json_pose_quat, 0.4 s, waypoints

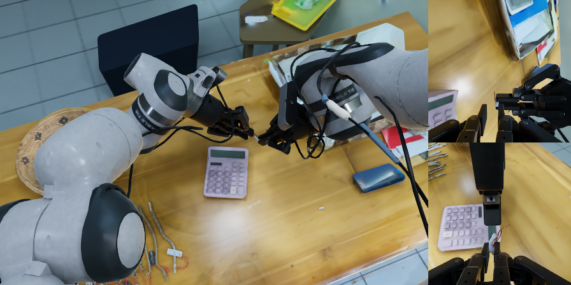R 529 -231 117, 31 57 -77, 88 -47 0, 11. L 553 -190 137, -36 -68 -64, -29 -57 77, 19. Camera 62 85 1039, 47 -18 -86, -35 -94 0
{"right": {"position": [0.529, -0.231, 0.117], "rotation": [0.175, -0.806, -0.483, -0.294], "gripper": 0.011}, "left": {"position": [0.553, -0.190, 0.137], "rotation": [0.410, 0.881, -0.214, -0.103], "gripper": 0.019}}

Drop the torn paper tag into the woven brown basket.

{"right": {"position": [0.530, -0.230, 0.117], "rotation": [0.176, -0.806, -0.483, -0.294], "gripper": 0.000}, "left": {"position": [0.551, -0.190, 0.136], "rotation": [0.410, 0.880, -0.216, -0.101], "gripper": 0.020}}
